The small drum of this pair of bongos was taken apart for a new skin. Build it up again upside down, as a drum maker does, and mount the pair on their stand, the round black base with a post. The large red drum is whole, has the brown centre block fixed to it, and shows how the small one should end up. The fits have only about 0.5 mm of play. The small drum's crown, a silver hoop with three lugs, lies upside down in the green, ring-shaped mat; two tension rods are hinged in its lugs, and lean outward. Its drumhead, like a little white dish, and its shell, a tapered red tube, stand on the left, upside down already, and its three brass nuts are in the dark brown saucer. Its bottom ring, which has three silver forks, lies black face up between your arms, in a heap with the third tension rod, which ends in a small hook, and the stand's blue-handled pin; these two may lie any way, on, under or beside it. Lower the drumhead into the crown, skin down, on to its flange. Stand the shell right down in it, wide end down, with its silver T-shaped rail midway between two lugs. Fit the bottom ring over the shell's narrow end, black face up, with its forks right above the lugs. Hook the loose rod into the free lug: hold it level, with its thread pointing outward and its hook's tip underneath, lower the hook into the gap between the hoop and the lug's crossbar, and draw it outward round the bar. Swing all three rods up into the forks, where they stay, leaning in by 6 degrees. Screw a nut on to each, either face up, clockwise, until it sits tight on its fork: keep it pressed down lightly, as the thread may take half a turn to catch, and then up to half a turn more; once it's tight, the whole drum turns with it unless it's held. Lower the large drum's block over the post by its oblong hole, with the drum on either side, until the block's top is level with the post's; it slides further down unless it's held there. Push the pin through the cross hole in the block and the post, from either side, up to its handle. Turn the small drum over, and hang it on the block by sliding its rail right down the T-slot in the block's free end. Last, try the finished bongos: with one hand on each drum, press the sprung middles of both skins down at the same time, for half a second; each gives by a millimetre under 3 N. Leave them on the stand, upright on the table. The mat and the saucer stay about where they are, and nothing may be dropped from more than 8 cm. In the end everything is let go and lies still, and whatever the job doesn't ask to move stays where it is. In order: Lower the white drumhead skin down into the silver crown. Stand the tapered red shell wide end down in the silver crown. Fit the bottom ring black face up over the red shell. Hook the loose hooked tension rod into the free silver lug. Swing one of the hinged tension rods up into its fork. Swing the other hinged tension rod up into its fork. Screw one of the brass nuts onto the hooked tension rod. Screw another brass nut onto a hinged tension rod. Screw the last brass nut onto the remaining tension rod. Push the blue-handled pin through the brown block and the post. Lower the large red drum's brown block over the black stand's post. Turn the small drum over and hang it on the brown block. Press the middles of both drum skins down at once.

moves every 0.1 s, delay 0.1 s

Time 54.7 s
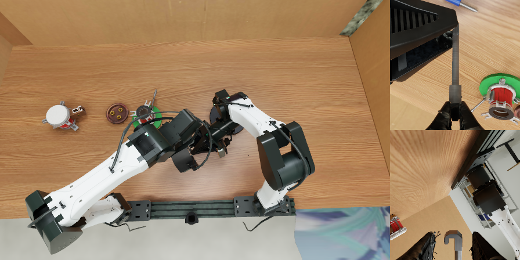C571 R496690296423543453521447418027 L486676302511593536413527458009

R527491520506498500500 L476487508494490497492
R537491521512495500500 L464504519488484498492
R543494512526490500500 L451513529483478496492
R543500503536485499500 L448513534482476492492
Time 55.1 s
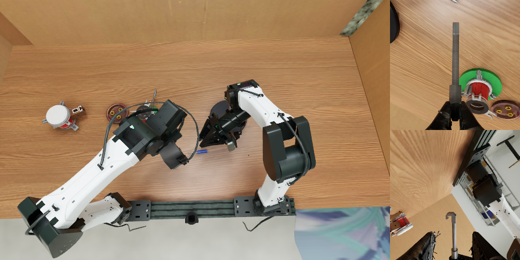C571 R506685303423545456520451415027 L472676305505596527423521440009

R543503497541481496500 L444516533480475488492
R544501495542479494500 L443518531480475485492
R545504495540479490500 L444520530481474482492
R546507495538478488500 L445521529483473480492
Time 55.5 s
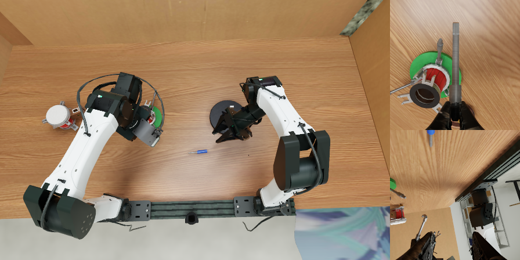C571 R519683305431564468533489406027 L448684314510599505452509413009

R546507496537478485500 L446518533487472477492
R547507497537477484500 L445516536490471476492
R548507497535477481500 L445516538494470474492
R550507497533476479500 L446517539497469474492
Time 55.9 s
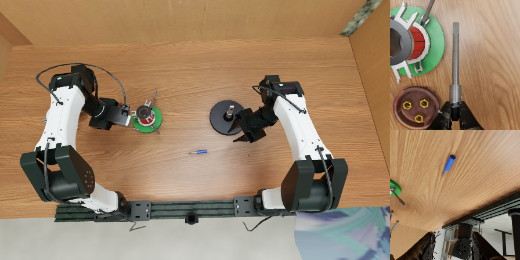C571 R533683306445582485551519416027 L426692322531595496488500401009

R551507498531476475500 L458527535500474476492
R552507498529476473500 L469537532502479479492
R552506498526477470500 L494540526504487483492
R554506498524478468500 L511539521505493486492
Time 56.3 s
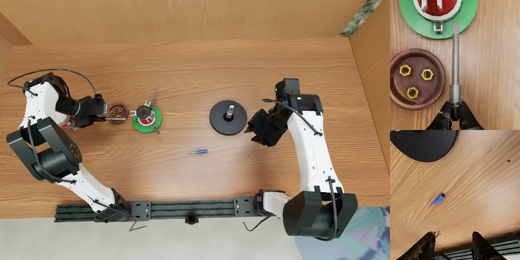C571 R548683307466594507572531438027 L412704330549587506512500401009

R552505498519480467500 L522530512504497488492
R550505497516482467500 L524527507501498489492
R544505497511484470500 L519517505500498491492
R540505496508487472500 L514510504499498493492
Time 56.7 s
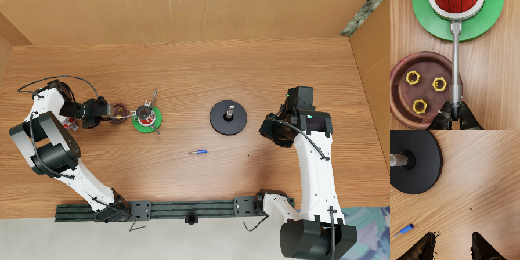C571 R562682309491596526589519459027 L416712332555583512514505401009

R533505496505490477500 L509507503498498495492
R527505495503493480500 L507507503498498496492
R518505495500495486500 L506507502498499496492
R511505495499497491500 L506507502498499496492
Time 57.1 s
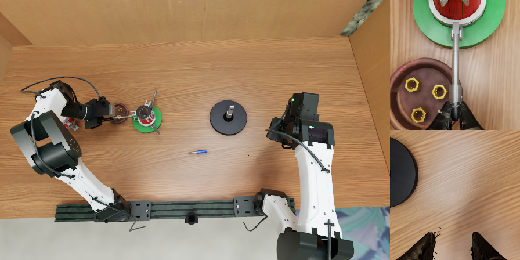C571 R569682309506595532594504468027 L417712333556582512515505401009

R507505496499499495500 L505506502498499497492
R505505497499500497500 L503503502
R504505497 L501501502
R503505497
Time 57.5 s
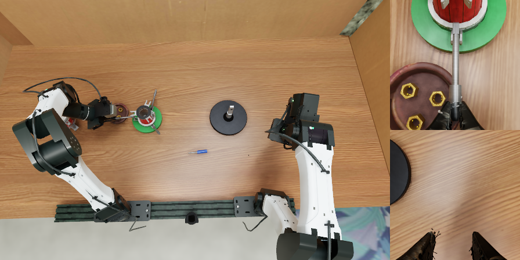C571 R570683308509595531595502469027 L418713333558580512516502401009

R503504497
R502502498
hold
hold
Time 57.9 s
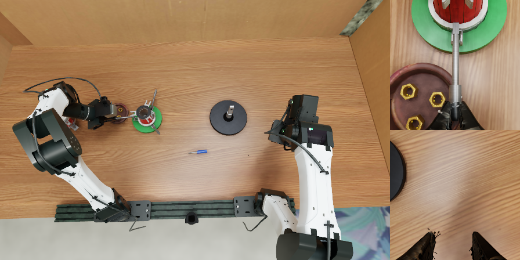C571 R571683308510595531595500469027 L418713333559580511516502401009

hold
hold
L500499505505504501492
L500499508509507502492
L501502506507507501492
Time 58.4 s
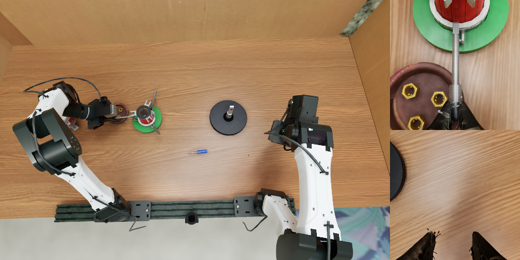C571 R571684308510595531595500468027 L418714334558580513515505401009

L502505502503506500492
L502507499501504499492
L501506500
L501504500501502500492
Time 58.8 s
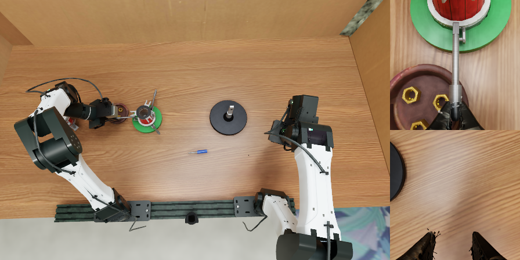C571 R571684308510595531595500468027 L419716334559580512512506401009

L501504499
L502503498
L502502498
L502502497
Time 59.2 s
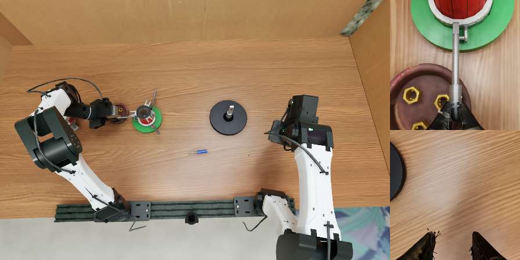C571 R571684308510595531595500468027 L419716335559580512512507401009

L501502497
L501502497
L501502497
L501502497
L501502498
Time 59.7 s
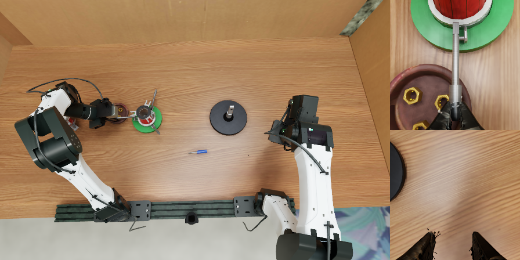C571 R571684308510595531595500468027 L419716335559580512511507401009

L501502498
L500501498
hold
hold
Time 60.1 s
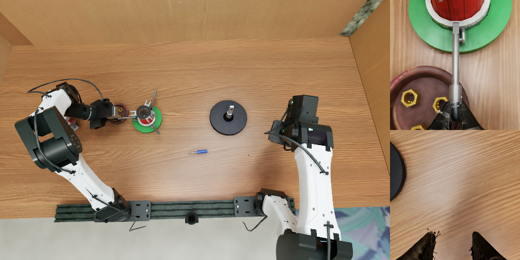C571 R571684308510595531595500468028 L419717334560579512511507401009

hold
L500503499498500500492
L500505498
L500507498497500500492
L500509498497500499492
L499511497496500500492
L498512496496501501492
L496510497496501502492
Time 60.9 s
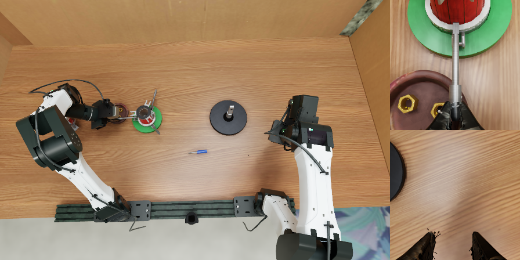C571 R571684308510595531595500468028 L421718334563577511511506401009

L494507497497500502492
L494507497497500503492
L494507497497500503492
L494508497497500503492
L494507497497500503492
L495507497497500503492
L495506498498501503492
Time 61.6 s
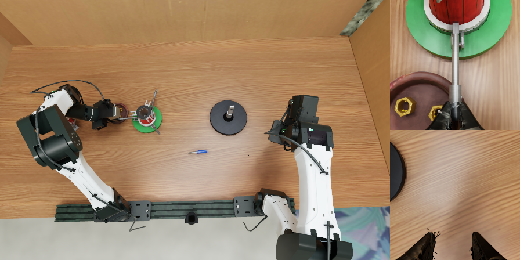C571 R571684308510595531595500468028 L421719334563577511511505401009

L495505498498501503492
L495504498498501503492
L495503498499501503492
L495502498499501503492
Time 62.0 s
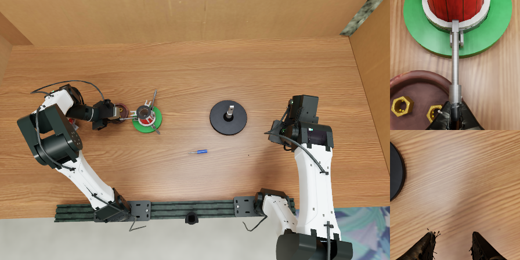C571 R571684308510595531595500468028 L421719334563577510511504401009

L496502499
L497502499
L498502499
L498502499
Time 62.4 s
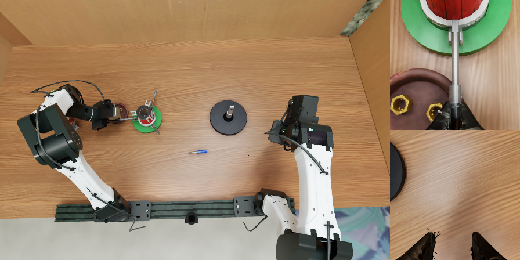C571 R571684308510595531595500468028 L420719334562578509510504401009

L498502499
L498502499
L498502499
L498502499
L498502499
L498502499
L498502499
L498502499
L498503499
L499504499
L499505498499500501492
L499506497
L499506496
L500506496
L500506496
L499506496
L499506496
L500506496
L500506496
L500506496
L500506496
L499506496
L499506496
L500506496
L500506496
L495506495497499500492
L490506493497498500492
L489506494497498501492
L488506494
L490507495498499501492
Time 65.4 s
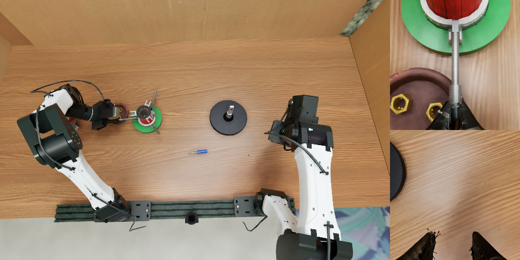C571 R571684308510595531595500468028 L420719334562578509511503401009

L493507496499501501492
L494506496
L493506496
L493506496
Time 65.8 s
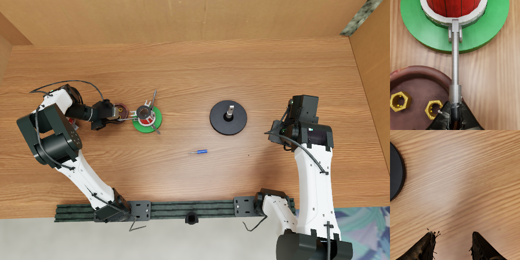C571 R571684308510595531595500468028 L420719333563577508510503401009

L493506496
L493506496
L493506496
L493506496
L493506497
L493506496
L493506496
L493506496
L493506496
L494506496
L494508496
L494509495498499501492
L495510494497499500492
L495511493496499500492
L495511493496499500492
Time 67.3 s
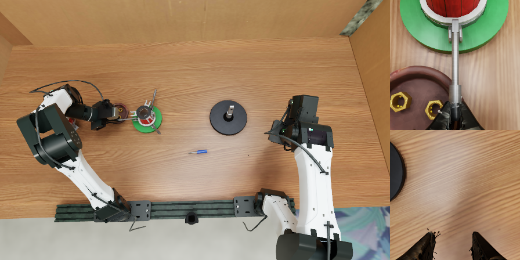C571 R571684308510595531595500468028 L420719333563577508510502401009

L495511493497499500492
L495511493497499500492
L495511493497499500492
L495511493497499500492
L495511493497499500492
L495511493497499500492
L495511493497499500492
L495511493497500500492
L495511493497499501492
L495511493497499501492
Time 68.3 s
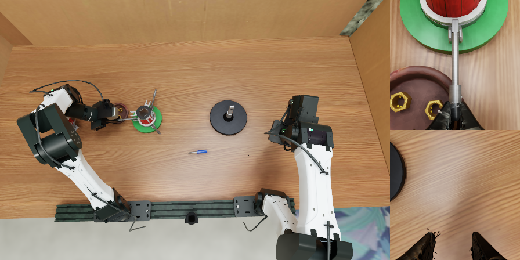C571 R571684308510595531595500468028 L420719333563577508510502400009

L495511493497499501492
L495511493497499501492
L494511493497499501492
L493511493497499501492
L492511493497499501492
L491511493497499501492
L490511493497499501492
L489511493497500501492
L488511493497500501492
L487511493497499502492
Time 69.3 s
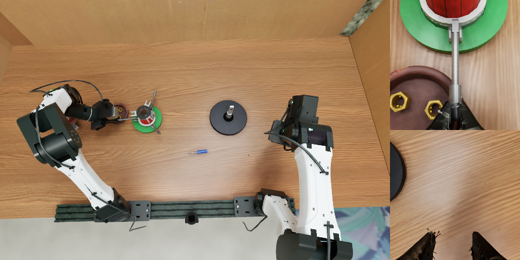C571 R571684308510595531595500468028 L420719333564576507510501400009

L487511493498499502492
L487511493498499503492
L487511493498499503492
L488511493498499503492
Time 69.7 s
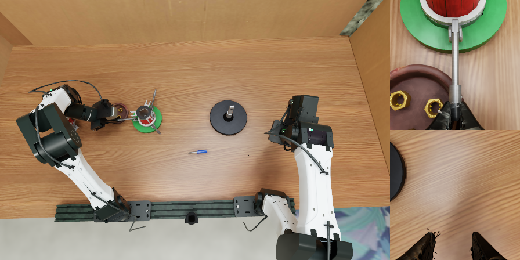C571 R571684308510595531595500468028 L419719333565576507510501400009

L488511493498500503492
L489511493498500503492
L489511493498499503492
L489511493497499503492
L489511493497499503492
L489511493497499503492
L489511493497499503492
L489511493497499503492
L489511493497499503492
L495507498499500501492
L502504502501501500492
L501500501500500502492
L501497500499500504492
L499497500499499506492
L498496501499499508492
L498494501499499508492
L498493501499499508492
L498492501500498508492
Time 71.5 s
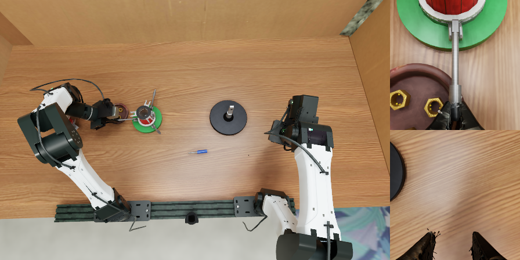C571 R571684308510595531595500468028 L419719333560580505509499400009

L498491501500498509492
L498489500500498509492
L499488500500498509492
L499490501501498507492
